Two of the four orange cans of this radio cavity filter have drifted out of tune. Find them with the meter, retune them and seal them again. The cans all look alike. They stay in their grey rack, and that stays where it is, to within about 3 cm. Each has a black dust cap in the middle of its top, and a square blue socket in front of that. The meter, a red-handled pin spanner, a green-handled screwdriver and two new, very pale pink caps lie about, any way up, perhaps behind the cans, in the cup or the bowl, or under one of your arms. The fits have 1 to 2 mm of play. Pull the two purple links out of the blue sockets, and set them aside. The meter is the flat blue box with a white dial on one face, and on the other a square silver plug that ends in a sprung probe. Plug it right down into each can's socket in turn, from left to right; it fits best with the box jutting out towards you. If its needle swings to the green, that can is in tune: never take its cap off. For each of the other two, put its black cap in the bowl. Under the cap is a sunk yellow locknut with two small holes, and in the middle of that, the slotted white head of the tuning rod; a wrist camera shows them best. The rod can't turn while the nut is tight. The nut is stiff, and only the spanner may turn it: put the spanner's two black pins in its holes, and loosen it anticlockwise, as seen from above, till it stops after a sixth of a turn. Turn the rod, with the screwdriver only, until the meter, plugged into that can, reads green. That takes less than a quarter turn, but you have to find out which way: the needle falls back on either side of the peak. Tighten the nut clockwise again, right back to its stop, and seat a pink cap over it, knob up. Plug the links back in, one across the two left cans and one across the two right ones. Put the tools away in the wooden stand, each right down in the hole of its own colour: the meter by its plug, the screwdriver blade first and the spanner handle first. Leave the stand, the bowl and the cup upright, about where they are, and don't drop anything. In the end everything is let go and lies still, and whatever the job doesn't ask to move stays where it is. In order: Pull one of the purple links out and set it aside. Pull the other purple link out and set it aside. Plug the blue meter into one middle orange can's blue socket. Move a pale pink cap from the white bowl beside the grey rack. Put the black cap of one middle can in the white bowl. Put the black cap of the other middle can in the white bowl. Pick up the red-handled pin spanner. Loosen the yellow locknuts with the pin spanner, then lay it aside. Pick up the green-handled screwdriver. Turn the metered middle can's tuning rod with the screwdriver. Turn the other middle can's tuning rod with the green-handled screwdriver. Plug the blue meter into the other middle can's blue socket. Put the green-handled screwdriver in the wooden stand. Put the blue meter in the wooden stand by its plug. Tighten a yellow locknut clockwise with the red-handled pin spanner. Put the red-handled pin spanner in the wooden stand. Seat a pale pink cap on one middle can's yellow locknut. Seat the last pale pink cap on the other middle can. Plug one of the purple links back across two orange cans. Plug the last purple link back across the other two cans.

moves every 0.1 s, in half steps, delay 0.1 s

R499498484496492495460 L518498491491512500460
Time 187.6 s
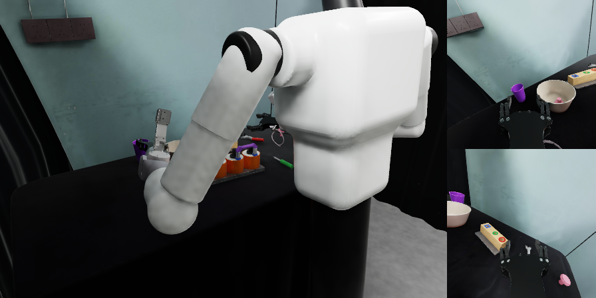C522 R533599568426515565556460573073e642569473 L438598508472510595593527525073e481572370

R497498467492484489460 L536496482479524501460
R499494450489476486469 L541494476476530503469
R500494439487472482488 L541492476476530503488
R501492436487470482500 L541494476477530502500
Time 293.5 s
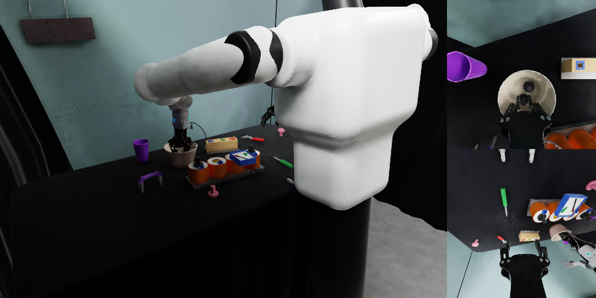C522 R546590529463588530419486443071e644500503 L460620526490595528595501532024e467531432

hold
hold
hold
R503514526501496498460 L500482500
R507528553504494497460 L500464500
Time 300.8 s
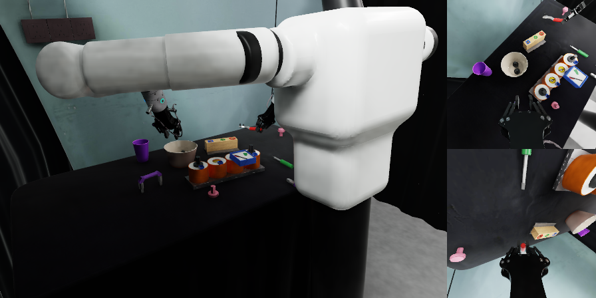C522 R539610566450585514425464445014e624514511 L461586491514585551595503470030e445515378

R475464456472514519490 L514496498512534513500
R476466454471514517490 L516498499512534513500
R477466452469512518490 L514498498512532513500
R477466452469512518490 L514498498512532515500
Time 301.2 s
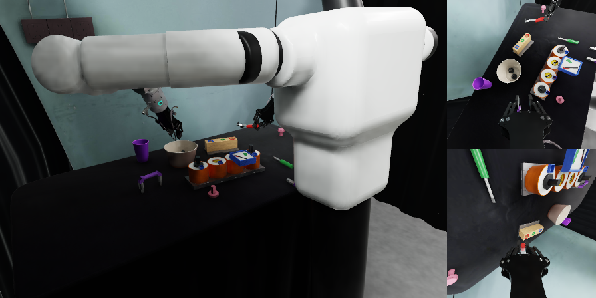C522 R534602555439579501426444463014e629514510 L464585491519582555584515448030e445513376

R478468455469512516490 L515498497512534515500
R477468452469510513490 L517498497513534514500
R479468453467510512490 L514498498513532514500
R479466453465510511490 L513500496513530514500
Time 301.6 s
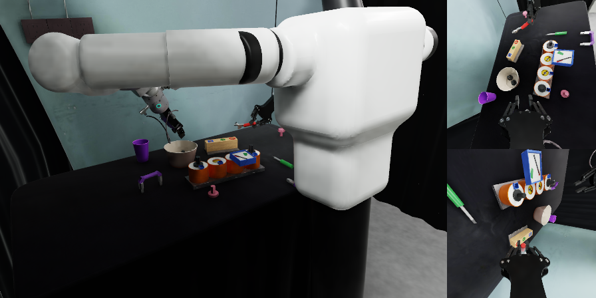C522 R529596545430571488431430484014e631514509 L467584491524578558566531432030e446513375

R479468453466510510490 L515498497513530514500
R476468454466508510490e506512496 L515500497514530516500
R477468452466506510490e505514498 L515498497516532517500
R479468453464506509490 L515498497515530514500
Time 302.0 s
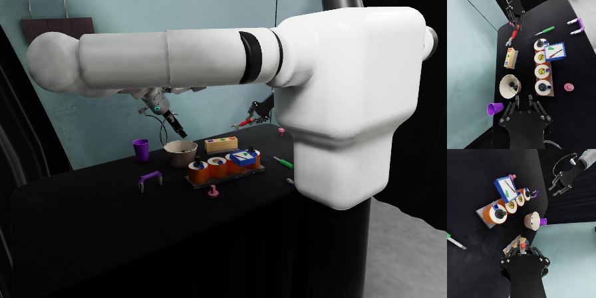C522 R525589535425561476436424508014e632515509 L470583491528574561545546423030e446512373

R480468452465506507490 L513500497515530514500
R479470453464506504490 L510500498516528517500
R478470451464504504490 L508500497516526517500
R479468453464502504490 L513500497516528517500e502514492
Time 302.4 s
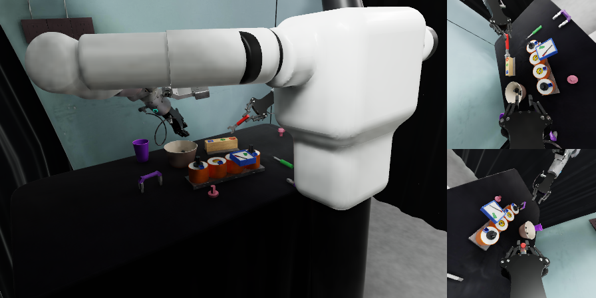C522 R521582525420549464440426532014e632516509 L473582491533570563521560423030e446513372

R478468451462500503490 L515502497519528516500e501514494
R478470451463500502490 L513502497519528516500
R477472448463500502490 L511502496516526517500
R479472449463498502490 L510502498519526516500
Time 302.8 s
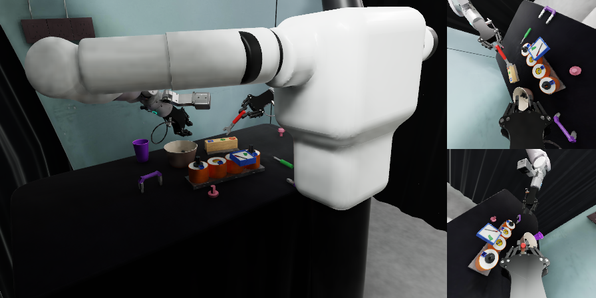C522 R516574514419533453443438554014e630517509 L476580491538565566493573432030e446514371

R479472449462496499490 L513502497519526516500
R478470451462496499490e488520501 L509504496518524518500
R479470449462496499490e491522500 L510502498520524519500
R483476462471496499490 L511502496520524517500
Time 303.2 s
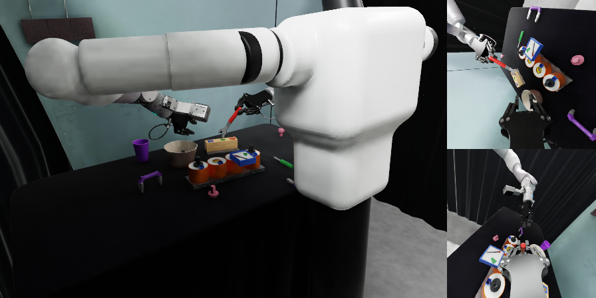C522 R513569505420521444441454566014e628518510 L479579491542561567473579446030e446515371

R487486473482496500490 L513502497520524517500
R490492488491500500490 L510502498520524519500
R496498495 L510502498520524519500
R498496499 L512500499522522518500
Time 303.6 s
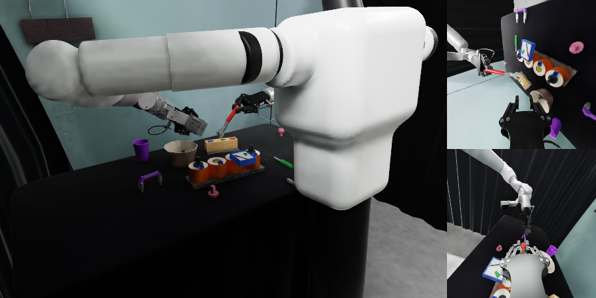C522 R511566500421515441440462570014e627520510 L482579491547555569451581469030e446516370

L513500500522522518500
L513500500522522518500
L511500501524522519500
L511500501524520519500
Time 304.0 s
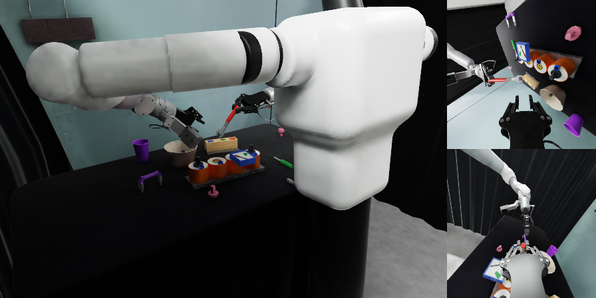C522 R511566500421515441440462570014e627520510 L484578491551550570438577490030e446516371

L511500501524520519500
L513500500524520519500
L513502502524518519500e502516501
L513502500524518519500e502516501
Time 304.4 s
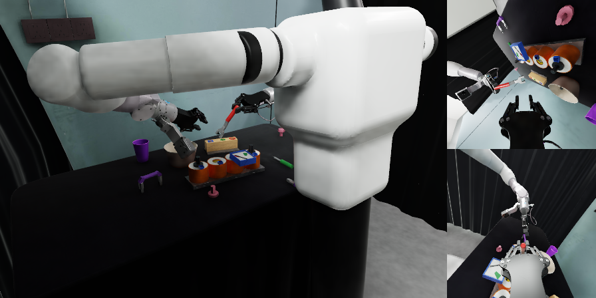C522 R511566500421515441440462571014e627520510 L487577491555545571427567514030e446517371

L513500500524518519500
L511500501526518520500
L513500502527518518500
L512502499524516519500
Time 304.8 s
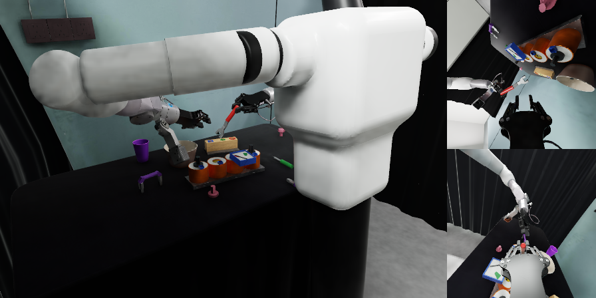C522 R511566500421515441440462571014e627520510 L490575492559538571422548540030e446519371

L512502499526516520500
L515500501527516518500
L515504501527516518500
L513502500528516521500
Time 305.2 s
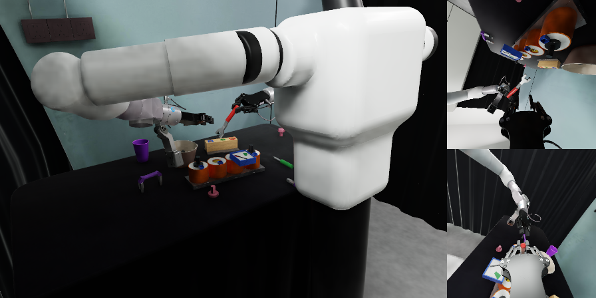C522 R511566500421515441440462571014e627520510 L492574492562533571421529555030e446520372

L511502501526514520500
L513502502527514518500
L513502500528514519500
L513502500528512519500
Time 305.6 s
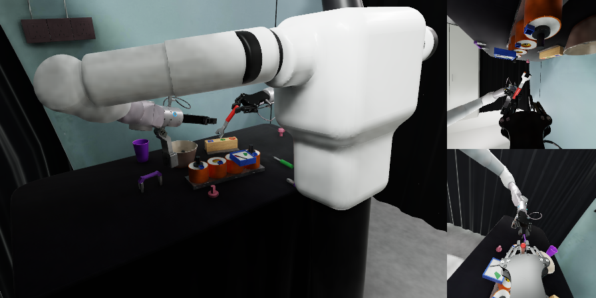C522 R511566500421515441440462571014e627520510 L495573492566527570427500568030e446521374

L513502502528512519500
L513502502528512519500
L513502502528510519500
L517504506527510518500
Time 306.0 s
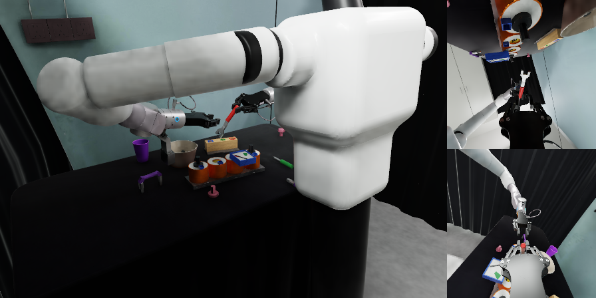C522 R511566500421515441440462571014e627520510 L498572492568521570434477571030e446522375

L520504510522508514500
L513504509514504507500
L511506510
L510506512
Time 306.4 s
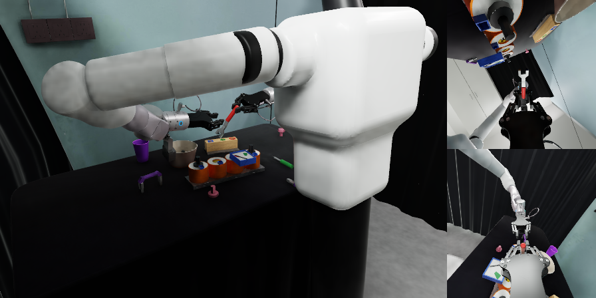C522 R511566500421515441440462571014e627520510 L501572494570518569440462570030e446524378

L510506512
L508508511
L510506512
L509506509
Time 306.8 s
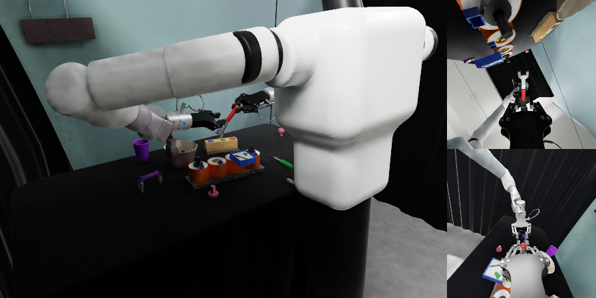C522 R511566500421515441440462571014e627520510 L503573496570517569440462570030e446525379

L504504506
L501506503
L499504502
L499504502
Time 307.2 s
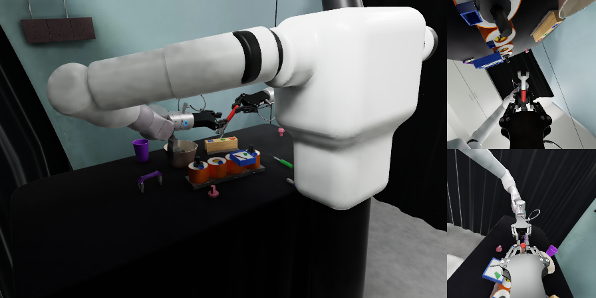C522 R511566500421515441440462571014e627520510 L504573497570517569440462570030e446525381

L499504502
L499504502
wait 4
L511502510501500503500
L520504519
L518500514
L514502512502502501500
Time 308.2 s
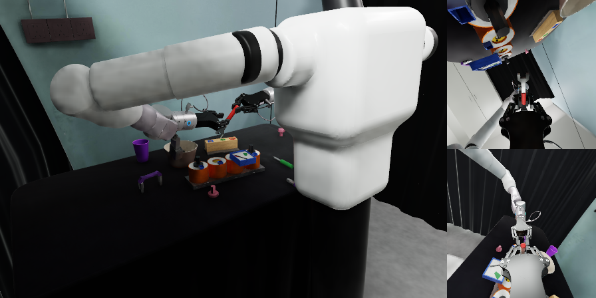C522 R511566500421515441440462571014e627520510 L506574499570518569440461570030e446526383

L513504514
L515502514
L512502511
L511502510e498490517
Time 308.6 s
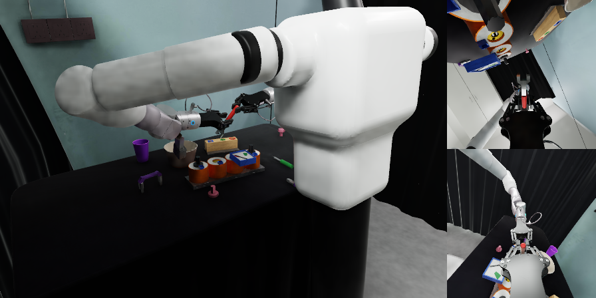C522 R511566500421515441440462571014e627520510 L509575502570518569441460570030e447526386

L507500508501500503500e499488515
L508498506
L509500509
L509500505
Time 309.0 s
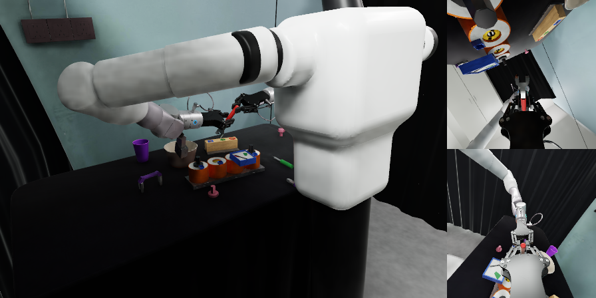C522 R511566500421515441440462571014e627520510 L510575504569518570441459570030e446525389

hold
L500500500500500500470
L500500500500500500470
L500500500500500500482
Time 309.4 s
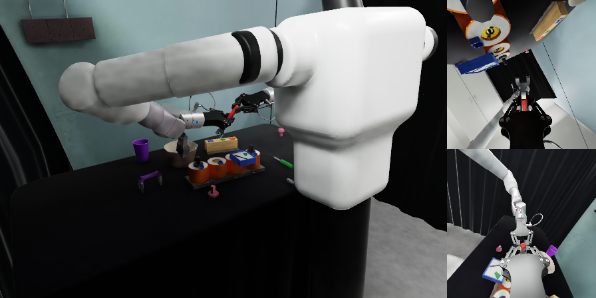C522 R511566500421515441440462571014e627520510 L511575504570518569441459570014e447526389

L500500500500500500486
L500502500500500500487
L500502500500500500487
L500500500
L498500499
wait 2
R500500500500500500517
R500500500500500500517
R500500500500500500514
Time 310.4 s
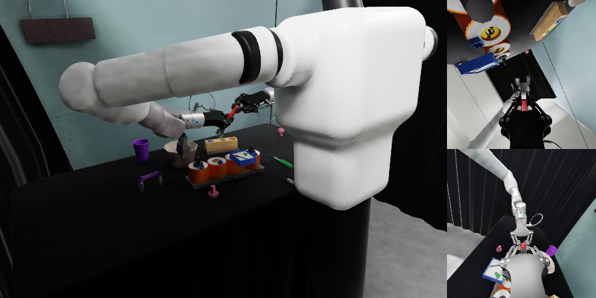C522 R511566500421515441440462571021e627520510 L511575504570518569441459570014e447526389

hold
hold
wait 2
R513498509
R526494520
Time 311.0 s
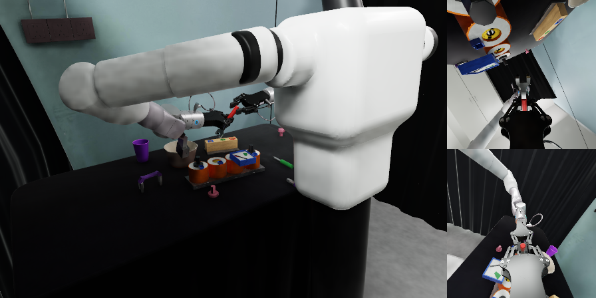C522 R511566501421515441440462571029e628520510 L511575504570519569441459570014e447526389

R543496535503502499500
R552500542504502497500
R553520545508508493500 L499504502494496499490
R548538542513514488500 L498510504487494500490
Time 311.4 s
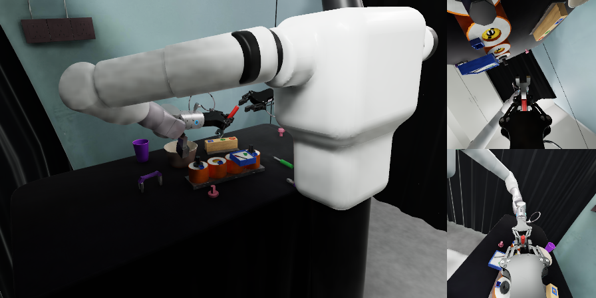C522 R521567508420518443441461571029e634519508 L510576504569520570440460570014e446525389

R549542536512516486500 L498510504486494502490e496480507
R549540536511514488500 L495512504483492503490e496476507
R549542536511514488500 L496516507479490503490
R546544537512516486500 L499516506477490502490
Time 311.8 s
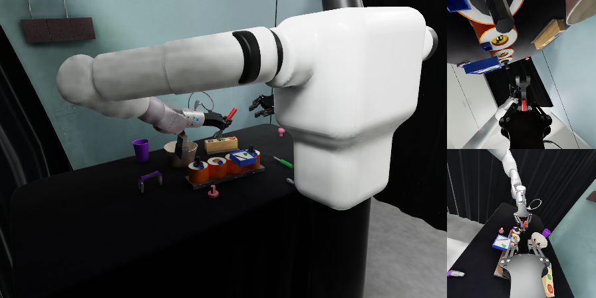C522 R530575516417531454445460573029e641517505 L508579505564530571436469570014e446522390

R547542535511514488500 L499518506478490504490
R549542536511514488500e537506481 L496518507478490504490
R549544536512516486500e535506480 L498516508479488503490
R541534530507514490500 L495518509474486503490
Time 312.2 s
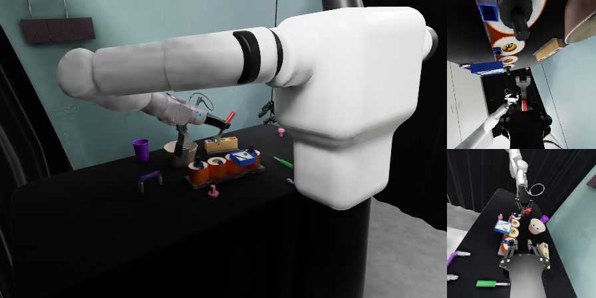C522 R540584524416542467449458575029e647516502 L507583507556543570430480569014e446519392

R534528522506508492500 L495522509469482504490
R520520510503504495500 L494522512470480505490
R507508504 L496522512470482505490
R502504501 L495524511470480505490
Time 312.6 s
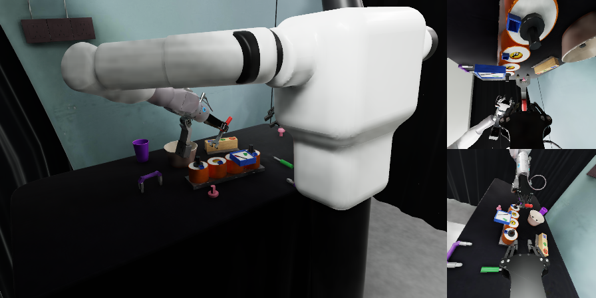C522 R543587527416546471451458576029e650516500 L505588508547559566422492562014e446518396

R503506499 L493522514472478506490
R503506499 L491522513471476508490
R503504499 L491522513471476508490
L493522514474476507490
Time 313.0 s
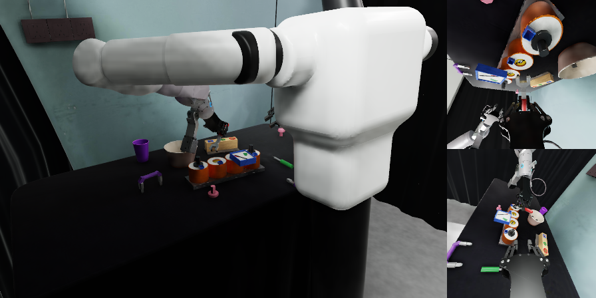C522 R544587527416546471451458576029e650516500 L503593510533574558412501548014e448516404

L491524513474476507490
L492526512473476509490
L491526513475474510490
L494526512477474511490
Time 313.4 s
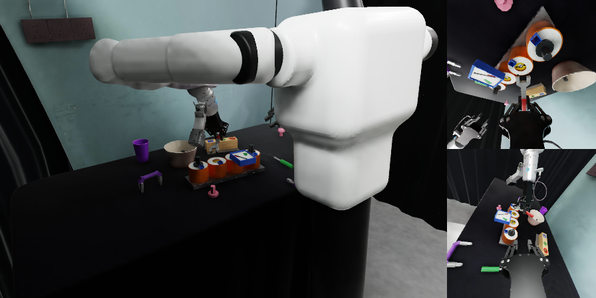C522 R544587527416546471451458576029e650516500 L500598512518586547404504529014e452517414

L495528511477472511490
L495526509480478508490
L498524508486486506490
L495522506488488505490
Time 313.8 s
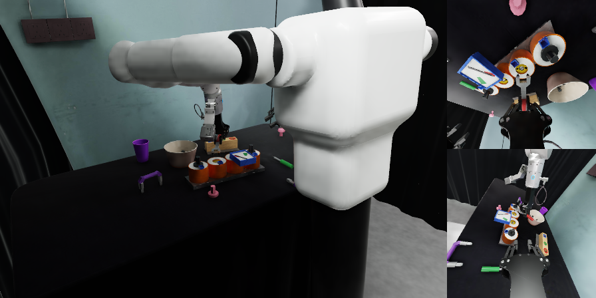C522 R544587527416546471451458576029e650516500 L498603514505593536401501511014e458519424

L497518501491492504490
L498516499495496502490
L501518498
L502520496
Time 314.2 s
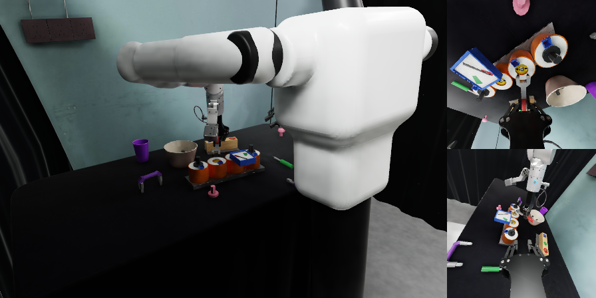C522 R544587527416546471451458576029e650516500 L497605515501595532400500505014e460519428

L502518496
L501512498
L503506499
L503504499
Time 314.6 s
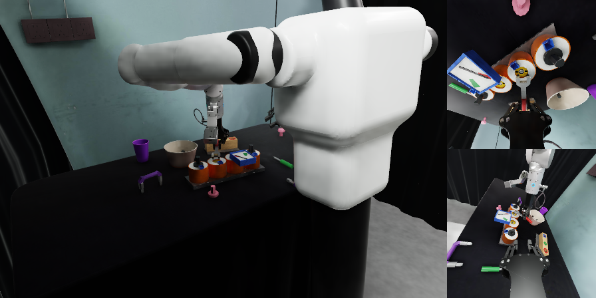C522 R544587527416546471451458576029e650516500 L497608515501595531400500505014e461520428

L503504499
L501504498
L501504498
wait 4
L500502500501498503490
L502506501501494503490
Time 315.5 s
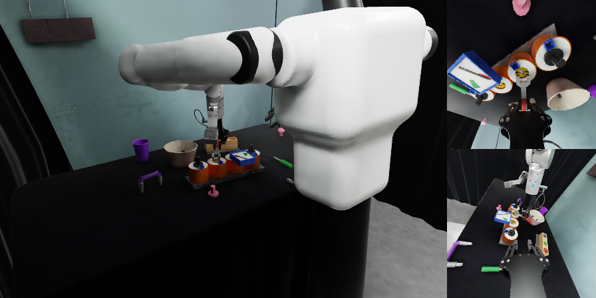C522 R544587527416546471451458576029e650516500 L497608515501595531400499505014e461521428

L504508500
L503508499
L498510499
L497514501
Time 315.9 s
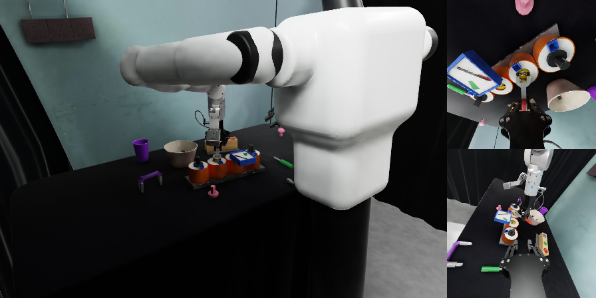C522 R544587527416546471451458576029e650516500 L498610515500595531400499503014e461522429

L499512502
L500508500
hold
hold
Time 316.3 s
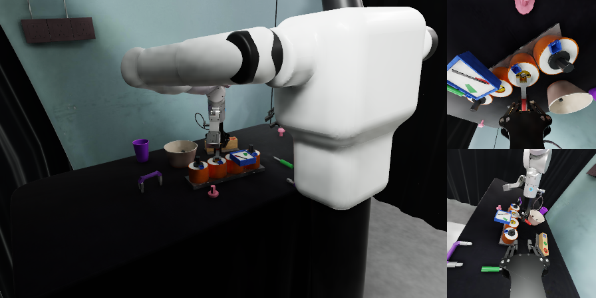C522 R544587527416546471451458576029e650516500 L498612515500595531400499503014e462523429

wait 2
L491500500500488500490
L484500501500478500490
L479500498500470500490
L472500497500464500490
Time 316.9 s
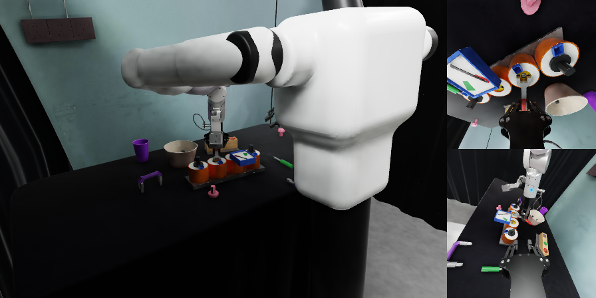C522 R544587527416546471451458576029e650516500 L495612515495595531401499489014e462523428

L471500494500462500490
L472498493500462500490
L473498491502462501490
L474498489502460501490
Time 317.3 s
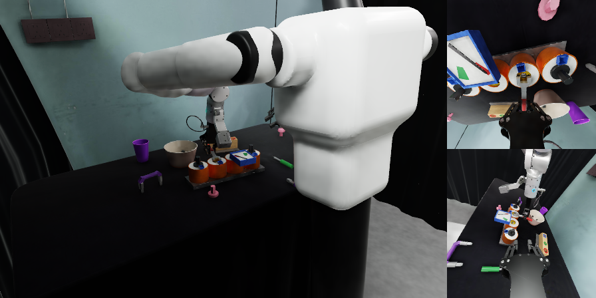C522 R544587527416546471451458576029e650516500 L491612514488595529406499465014e462525428

L475500487500460500490
L476500486500462500490
L477498484500462500490e500488504
L478498482500462500490e501480507
